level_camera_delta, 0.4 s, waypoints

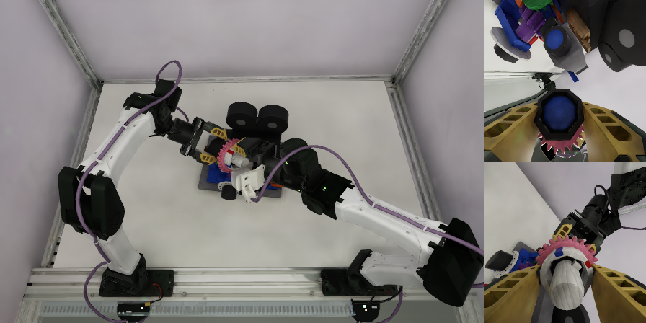R -24 700 406, -83 30 47, -4 -88 48, 60. L -74 728 455, 85 50 -14, 43 -51 75, 50. Camera 966, -2 87 49, 100 2 0

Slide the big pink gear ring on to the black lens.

R492499510489506514459 L501500499500500500459
